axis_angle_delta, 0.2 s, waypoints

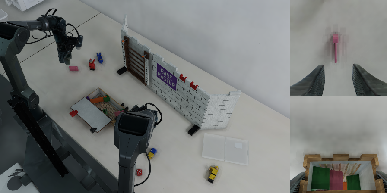R 261 2 31, -3 68 -73, -100 -5 0, 84. L 286 428 86, 1 1 -100, -69 -72 -1, 37. Camera -108 -512 1010, 43 43 -79, 70 -71 -1

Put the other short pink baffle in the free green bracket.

right position: 0.0 0.0 0.0; rotation: -0.14 0.14 -0.98 0.1; gripper: 4.3
left position: -0.3 1.0 0.2; rotation: -0.07 0.60 -0.80 1.1; gripper: 3.8
